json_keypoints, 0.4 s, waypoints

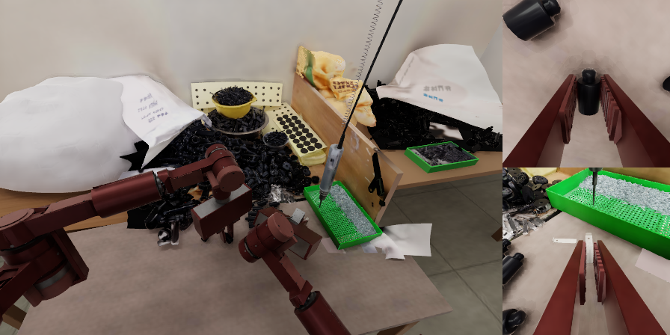R 635 -154 48, 64 -53 -55, -64 -77 0, 6. L 600 75 33, 0 0 -100, 64 -77 0, 19. Base. Camera 179 1 642, 77 0 -64, 0 -100 0
{"right": {"points": [558.2, -90.2, 114.1, 643.6, -143.9, 47.8, 627.0, -163.9, 47.7]}, "left": {"points": [599.9, 76.0, 152.5, 612.7, 60.4, 32.6, 587.4, 90.5, 32.4]}, "base": [0.0, 0.0, 0.000]}

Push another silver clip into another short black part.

{"right": {"points": [495.5, -61.3, 118.9, 594.3, -80.3, 52.7, 588.6, -99.5, 52.7]}, "left": {"points": [605.6, 69.2, 155.6, 614.3, 55.9, 35.6, 598.4, 83.6, 35.6]}}
